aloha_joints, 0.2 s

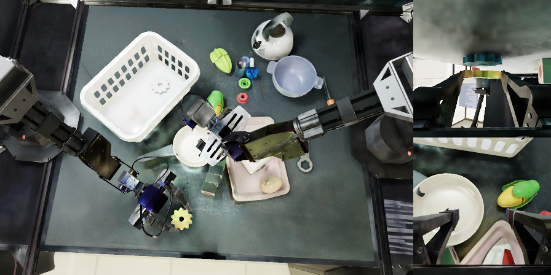R joints 15 21 13 -46 48 76, -6 7 60, 45 38 -81, 80 -57 17, 64. L joints -29 19 47 0 -36 0, -230 69 31, -43 -75 -50, 87 -49 0, 50. Camera -285 5 848, 31 1 -95, 5 -100 0
[-0.506, 0.325, 0.821, 0.004, -0.634, -0.002, 0.79, 0.258, 0.369, 0.230, -0.804, 0.837, 1.326, 0.99]

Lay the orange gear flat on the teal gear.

[-0.506, 0.339, 0.820, 0.004, -0.648, -0.002, 0.69, 0.258, 0.369, 0.230, -0.804, 0.837, 1.326, 0.99]
